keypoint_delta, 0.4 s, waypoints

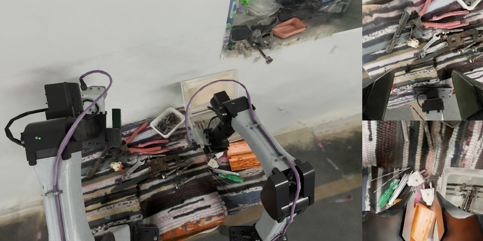R 99 749 246, -45 85 -25, -37 8 93, 31. L -236 567 224, -1 87 48, 100 2 -2, 87. Camera 875, -1 90 44, 100 1 0

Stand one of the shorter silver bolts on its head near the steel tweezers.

R473522457459465481449458487 L500500500500500500500500500
